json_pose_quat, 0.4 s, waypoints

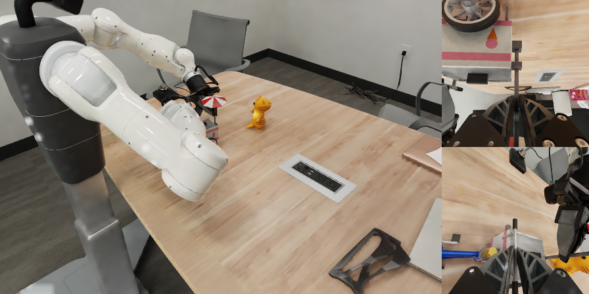R 382 -54 114, 61 53 -59, 75 -14 65, 5. L 482 -59 138, -11 -86 -50, 99 -14 2, 6. Camera -241 -856 752, 56 59 -58, 72 -69 0
{"right": {"position": [0.382, -0.054, 0.114], "rotation": [0.046, 0.605, 0.655, 0.451], "gripper": 0.005}, "left": {"position": [0.482, -0.059, 0.138], "rotation": [0.334, 0.657, 0.564, -0.372], "gripper": 0.006}}

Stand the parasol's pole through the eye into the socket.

{"right": {"position": [0.382, -0.056, 0.113], "rotation": [0.047, 0.606, 0.656, 0.448], "gripper": 0.000}, "left": {"position": [0.481, -0.060, 0.129], "rotation": [0.333, 0.658, 0.564, -0.371], "gripper": 0.000}}
